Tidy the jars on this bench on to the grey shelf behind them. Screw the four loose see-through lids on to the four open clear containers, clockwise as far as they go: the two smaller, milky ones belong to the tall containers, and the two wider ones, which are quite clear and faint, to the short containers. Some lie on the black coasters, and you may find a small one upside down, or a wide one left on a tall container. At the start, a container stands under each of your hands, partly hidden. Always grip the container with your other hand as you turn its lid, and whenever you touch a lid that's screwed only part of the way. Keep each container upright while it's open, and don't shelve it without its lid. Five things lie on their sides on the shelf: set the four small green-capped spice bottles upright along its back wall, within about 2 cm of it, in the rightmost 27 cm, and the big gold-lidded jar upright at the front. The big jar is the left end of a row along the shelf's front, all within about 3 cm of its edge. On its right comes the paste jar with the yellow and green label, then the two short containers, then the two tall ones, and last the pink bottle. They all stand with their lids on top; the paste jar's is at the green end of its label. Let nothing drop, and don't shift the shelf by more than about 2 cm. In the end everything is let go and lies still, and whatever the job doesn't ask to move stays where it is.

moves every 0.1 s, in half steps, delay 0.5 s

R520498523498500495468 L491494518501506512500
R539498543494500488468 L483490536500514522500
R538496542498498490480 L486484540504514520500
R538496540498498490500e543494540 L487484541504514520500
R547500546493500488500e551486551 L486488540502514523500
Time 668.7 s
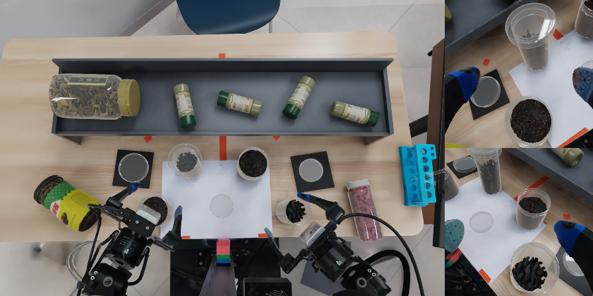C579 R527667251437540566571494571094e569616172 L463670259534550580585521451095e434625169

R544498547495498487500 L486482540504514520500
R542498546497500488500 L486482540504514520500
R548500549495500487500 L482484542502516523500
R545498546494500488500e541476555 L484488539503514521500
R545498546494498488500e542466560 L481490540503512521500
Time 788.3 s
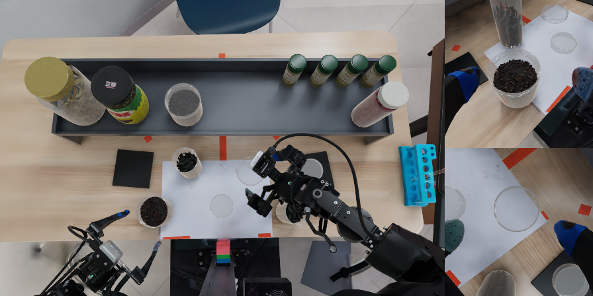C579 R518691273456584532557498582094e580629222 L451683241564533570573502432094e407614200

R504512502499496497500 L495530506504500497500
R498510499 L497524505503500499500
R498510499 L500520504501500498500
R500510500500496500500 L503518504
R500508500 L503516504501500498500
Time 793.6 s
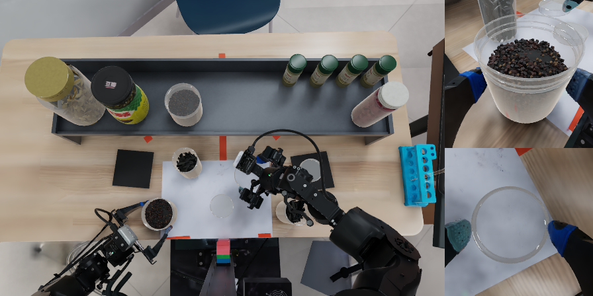C579 R511707272458589516544505590079e569637229 L460701248577522559561499421077e422637204

R484438492505474504490 L523488502501526498490
R482434483505470504490 L529488496501532498490
R480444486506476505490 L522490500503526499490
R475452477505474504490 L523488502503526499490
R469454463503468504490e501482525 L528488498501532498490
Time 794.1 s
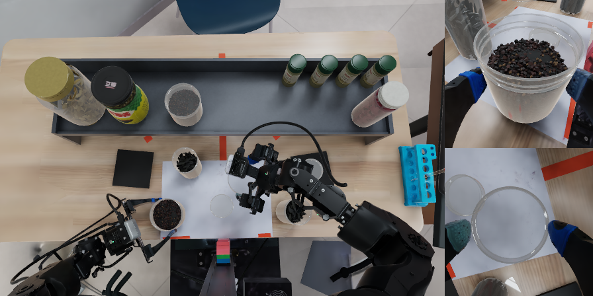C579 R507693270453588507524505597079e571634232 L465698248589522540541500409077e420636210

R470462470502474505490e501482525 L523488502502524496490
R467476467504472502490 L528488507502526496490
R464484463504470500490 L527492499500532500490
R464484468503474504490 L522492506501522498490e514508518
R474494476501478503490 L521494508501520498490e517512515
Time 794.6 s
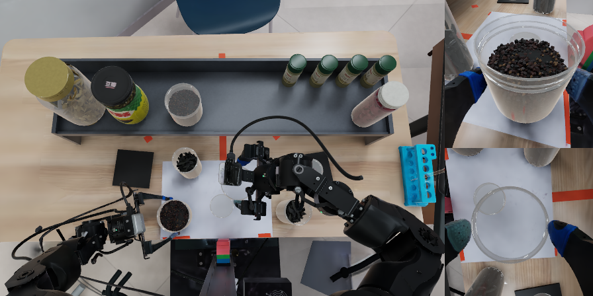C579 R501680264450586497500503600079e572631235 L470696246596523515516500401077e420636216

R476502480503478499490 L520498505500518500490
R473504478503478499490 L523496508501518498490
R481502484503484499490 L518494509501516498490
R492502494502492501490 L508500502500510500490
R493504497502492501490 L507498503501506498490
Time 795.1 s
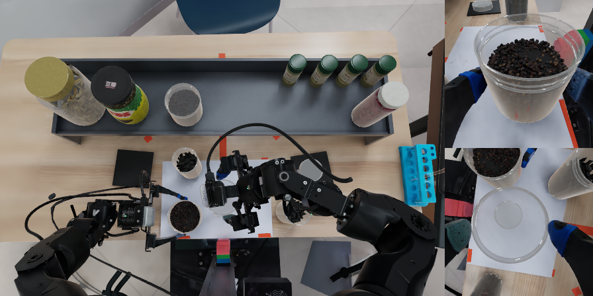C579 R495676256450586488480502598079e570630239 L476695245597522495495500400077e423637222

R492506494503492499490 L508500502500508500490
R487504490500490500490 L513500502500510500490
R487504490500490500490e490498513 L513500502499510497490
R487506494503492499490 L511502501498510499490
R491504496503494499490 L508502502500508500490
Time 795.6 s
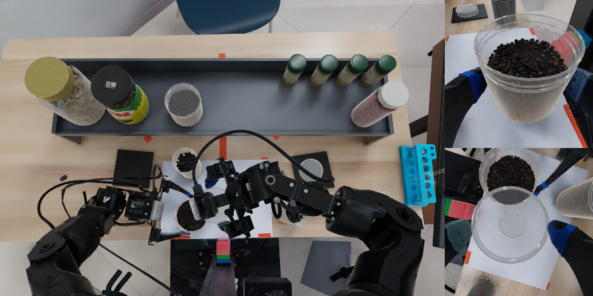C579 R491677252452586483466500594079e566631242 L480695246596522483482500402077e427638226

R494502499 L505498504
hold
hold
hold
hold
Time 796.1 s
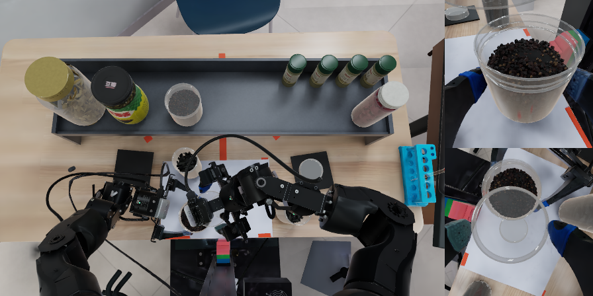C579 R488678250454586480459500591079e564632244 L483695245594522475474500403077e429639229

R483502494
R467504486
R464504483
R474506485
R488514492
R494520495
